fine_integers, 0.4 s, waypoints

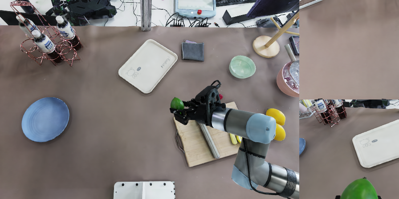R 415 -135 179, 42 62 -67, 62 -73 -28, 56. L 424 856 251, 6 0 -100, 3 -100 0, 88. Camera 212 -14 816, 35 -2 -94, -1 -100 1
41456,-13547,17880,-23690,-7153,-8587,5569,42441,85599,25067,-31378,-431,-910,8759

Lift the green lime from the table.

39353,-4487,23908,-21944,-5481,-8993,1518,42443,85599,25069,-31378,-430,-911,8760
